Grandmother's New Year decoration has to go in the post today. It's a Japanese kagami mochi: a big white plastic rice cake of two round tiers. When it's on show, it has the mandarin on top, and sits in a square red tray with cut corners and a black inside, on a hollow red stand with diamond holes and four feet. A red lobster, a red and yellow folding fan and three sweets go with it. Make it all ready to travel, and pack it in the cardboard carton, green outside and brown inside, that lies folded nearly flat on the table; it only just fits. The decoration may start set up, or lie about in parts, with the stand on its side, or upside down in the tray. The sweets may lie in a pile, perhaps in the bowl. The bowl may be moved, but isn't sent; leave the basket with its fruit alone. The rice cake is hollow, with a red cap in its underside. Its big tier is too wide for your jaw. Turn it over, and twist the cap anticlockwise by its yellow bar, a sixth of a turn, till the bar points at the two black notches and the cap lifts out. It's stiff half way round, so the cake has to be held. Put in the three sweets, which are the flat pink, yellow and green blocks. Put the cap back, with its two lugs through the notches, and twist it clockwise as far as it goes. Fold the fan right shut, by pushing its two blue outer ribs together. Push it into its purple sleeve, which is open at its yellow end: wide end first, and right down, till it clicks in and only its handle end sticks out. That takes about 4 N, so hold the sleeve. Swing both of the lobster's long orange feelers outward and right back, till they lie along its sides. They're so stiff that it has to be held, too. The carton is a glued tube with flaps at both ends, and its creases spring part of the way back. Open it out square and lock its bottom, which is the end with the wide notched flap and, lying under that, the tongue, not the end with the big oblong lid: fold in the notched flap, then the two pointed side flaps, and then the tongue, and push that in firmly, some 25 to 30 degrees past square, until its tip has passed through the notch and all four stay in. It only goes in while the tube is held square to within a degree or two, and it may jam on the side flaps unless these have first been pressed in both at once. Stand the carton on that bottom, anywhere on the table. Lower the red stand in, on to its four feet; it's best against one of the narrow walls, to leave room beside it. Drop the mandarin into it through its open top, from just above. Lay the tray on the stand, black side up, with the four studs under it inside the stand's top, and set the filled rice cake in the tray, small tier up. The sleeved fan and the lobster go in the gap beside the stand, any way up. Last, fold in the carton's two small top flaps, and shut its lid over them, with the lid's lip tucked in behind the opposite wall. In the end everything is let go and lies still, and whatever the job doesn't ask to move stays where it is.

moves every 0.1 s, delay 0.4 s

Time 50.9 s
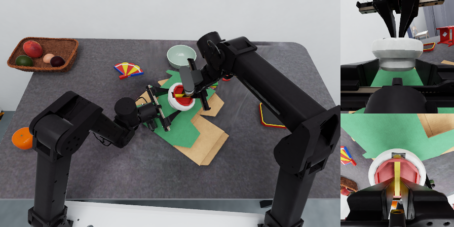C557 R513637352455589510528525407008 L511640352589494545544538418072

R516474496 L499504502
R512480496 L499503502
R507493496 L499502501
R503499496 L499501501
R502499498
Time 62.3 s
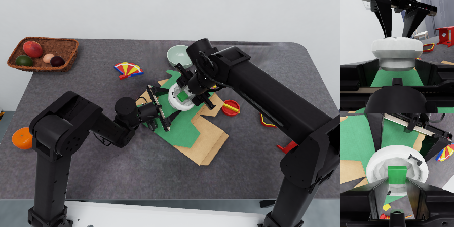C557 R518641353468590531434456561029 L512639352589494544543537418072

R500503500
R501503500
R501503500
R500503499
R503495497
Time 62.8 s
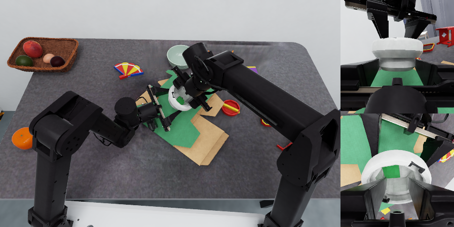C557 R516644354469590532435455561037 L512639352589494544543537418072

R507487496
R509480495
R510476496
R507484496
R503493497
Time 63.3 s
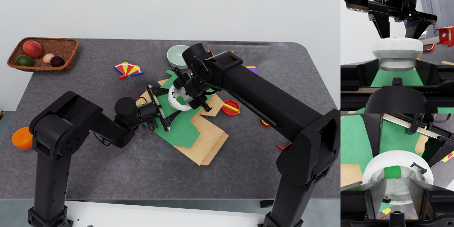C557 R516644353469590531435457562036 L512639352589494544543537418072

R501498498
R501497499
R500497499
R500497499
R500497500
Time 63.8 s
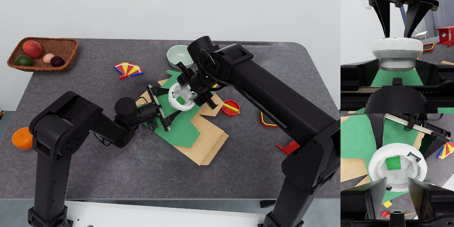C557 R519638352470590531435457562036 L512639352589494544543537418072

R500498500
hold
hold
hold
hold
R509486504501498497500
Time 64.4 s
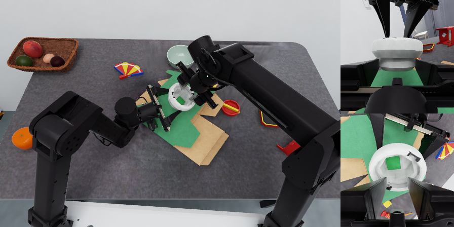C557 R519637352469590531435456562036 L512639352589494544543537418072

R518473508503496495500
R529485527505492487500
R535506542505489480500
R542530553503487475500
R544540557502485474500
R545548555501485475500
R545554550500485476500
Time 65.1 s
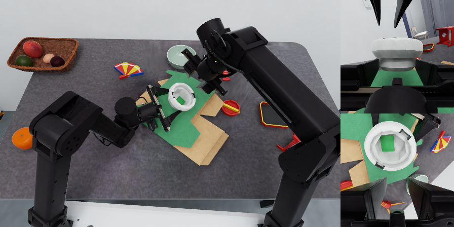C557 R526629360474590535427458554036 L512639352589494544543537418072

R539553542500487481500
R534551537500489485500
R523545531501493490505
R516542525501495493505
R507526515501498497500
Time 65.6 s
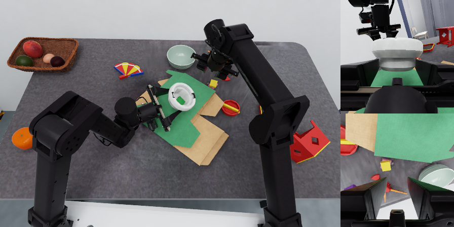C557 R546649385500594534407487535036 L512639352589494544543537418072

R502510507
R500501504
R500501503
R500502502
R500503501
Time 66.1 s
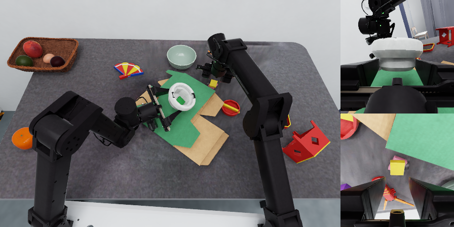C557 R555666396508594534404498527041 L512639352589494544543537418072

R500503501
R500503500
R500503500
hold
hold
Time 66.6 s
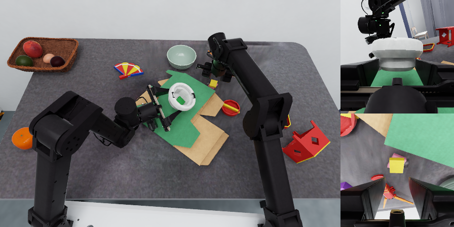C557 R555666397508593535404498527041 L512639352589494544543537418072

hold
R501513505
R503525510500501499500
R504526510
R504518508
R503506507
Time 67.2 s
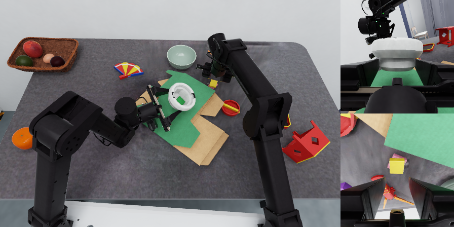C557 R555667397508593535404498527041 L512639352589494544543537418072

R502503506
R502501503
R502501501
R501500501500500501460
R501500501500500501460
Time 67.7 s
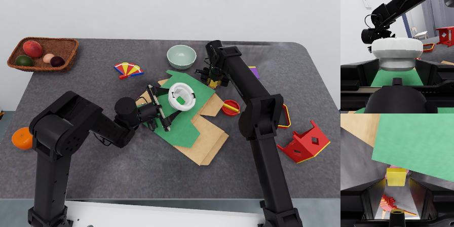C557 R556677400509594534404499528041 L512639352589494544543537418072

R500500500500500501471
R500501500499500501471
R500501500499499501471
R500495497
R499489496
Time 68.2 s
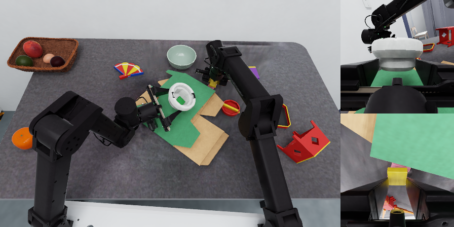C557 R557677401509593535404499528029 L512639352589494544543537418072

R496476490499501501490
R493463486500502502490
R486453481501505506490
R480449477502507508490
R474447469501510512490
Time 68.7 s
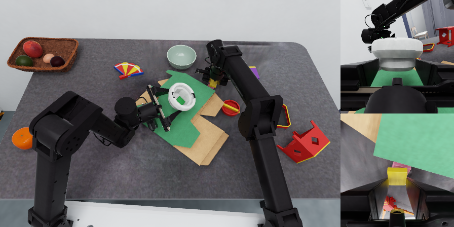C557 R557675400509594533404499528029 L512639352589494544543537418072

R471444464500512515490
R467443456499515518490
R466445450498517520490
R465451446496518521490
R466457446495518521490
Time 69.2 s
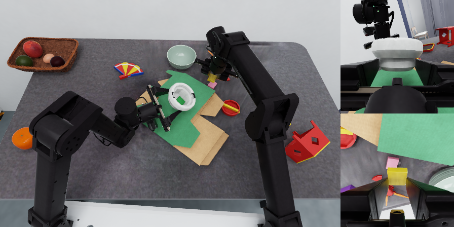C557 R549654389501594533408488536029 L512639352589494544543537418072

R468471449494518519490
R470482452493517518490
R471501468495513513490
R473514481497509509490
R484511494500505505490
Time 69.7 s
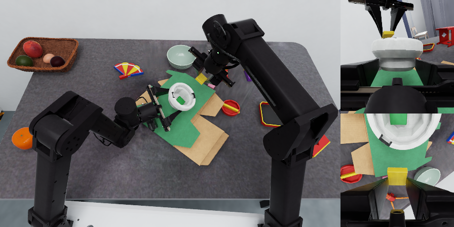C557 R532633364481593531427466559029 L512639352589494544543537418072

R494500500501503503490
R499491503503502502490
R500492502
R500493501
R501494501
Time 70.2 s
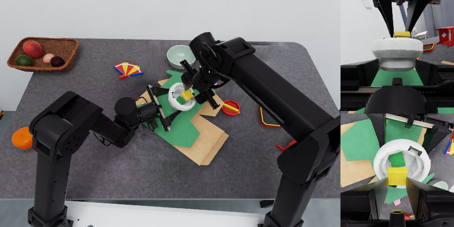C557 R521637351472592526442462572029 L512639352589494544543537418072

R501495501
R500497501
hold
hold
hold
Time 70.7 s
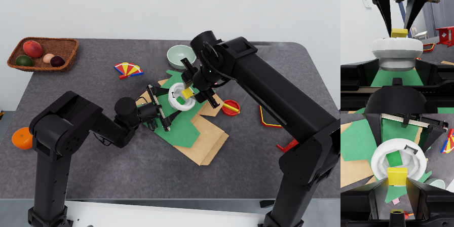C557 R521635351471592528443460572029 L512639352589494544543537418072

R496506501
R492513501501500499490
R489520502
R487523502
R488521503
R491519504
R495512503500501499514
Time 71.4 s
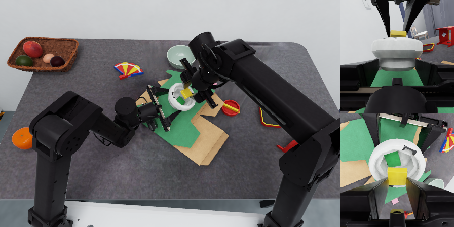C557 R520637352471591530443459571029 L512639352589494544543537418072

R498507501500501499507
R499504500500500499505
R499504500
R499504500
R500504500
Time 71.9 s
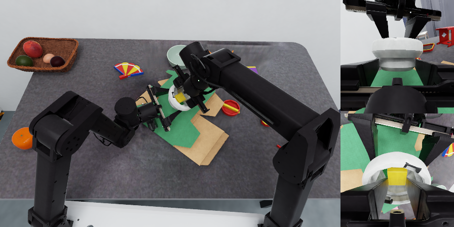C557 R516644353472591530443459571034 L512639352589494544543537418072

R500503500
R503495497
R506486496
R509480494
R510476495
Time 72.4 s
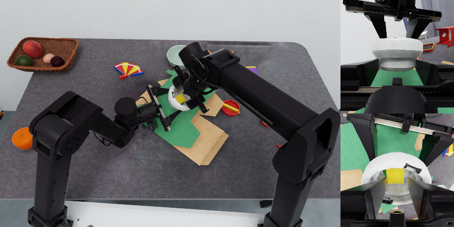C557 R516644353472591530443459571036 L512639352589494544543537418072

R507485496
R504494497
R502499498
R501498498
R501498499
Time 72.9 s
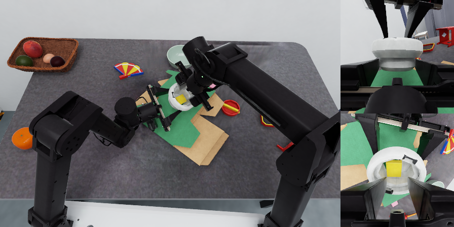C557 R518638351473591531443459571036 L512639352589494544543537418072

R501498499
R501498499
hold
hold
hold
hold
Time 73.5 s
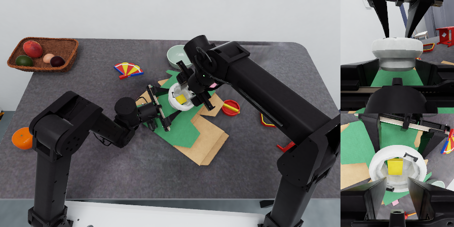C557 R519638351473592530443460572036 L512639352589494544543537418072

R508487505501499497500
R516474510503499493500
R527488529505498485500
R534512543505496478500
R540537554504495473500
R542545558504494472500
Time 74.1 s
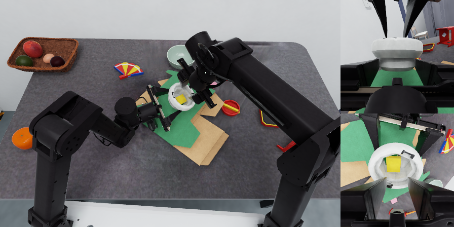C557 R520633352473591531442459570036 L512639352589494544543537418072

R543550556503494473500
R543554552501494474500
R539553544500495479506
R535551537500496483506
R527544529501497489505
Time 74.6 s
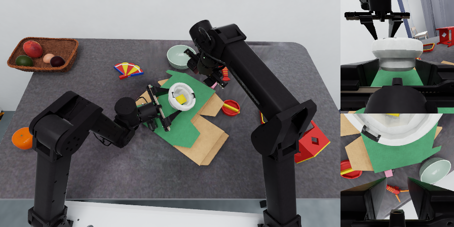C557 R536642375502593537426476563036 L512639352589494544543537418072

R521540524501498492500
R511525514501499496500
R504512506
R500502503
R500501502
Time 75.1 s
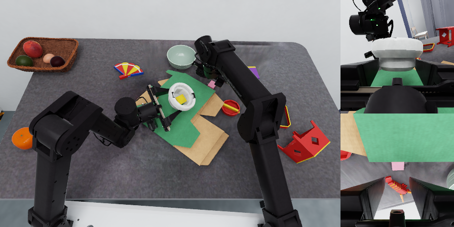C557 R553665393523590538418497558043 L512639352589494544543537418072

R500502501
R499503501
R500502500
hold
R500502500
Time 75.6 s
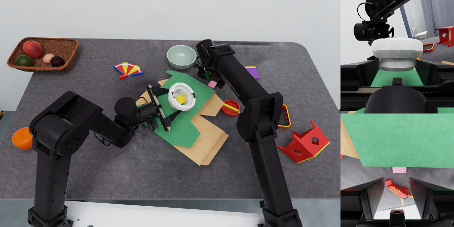C557 R555669395524589538418498557043 L512639352589494544543537418072

hold
hold
hold
hold
hold
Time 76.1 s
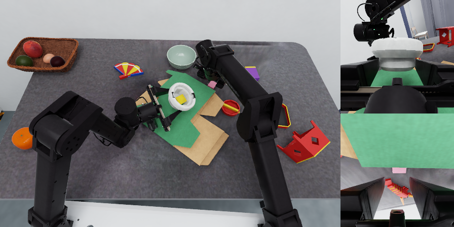C557 R555669395525589538418499557043 L512639352589494544543537418072

R503512507
R506524513
R508525512
R508519508
R503507506
R500503505
R499503502
R500502501
R500501501500500501460
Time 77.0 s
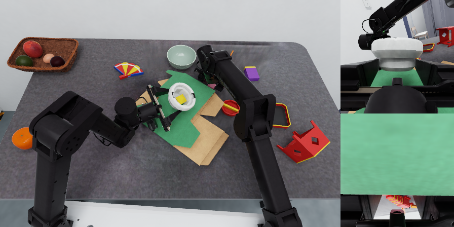C557 R558678399526589538418500558043 L512639352589494544543537418072

R500501500499500501460
R500501500499500501471
R500502499499500500471
R500502499499500500471
R499495498
